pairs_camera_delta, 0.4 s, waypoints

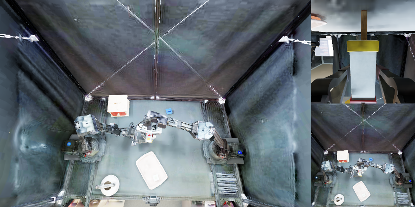R -43 223 925, -4 73 68, -99 -14 9, 36. L -53 243 1038, 98 19 4, 15 -89 44, 43. Camera 1144, 2 -44 -90

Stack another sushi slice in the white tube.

R: position x=+2 y=-15 z=+13 rotation rx=+0.4 ry=-0.2 rz=+0.8 grip=-36 | L: position x=+0 y=+0 z=+0 rotation rx=+0.5 ry=-0.4 rz=+0.5 grip=-43
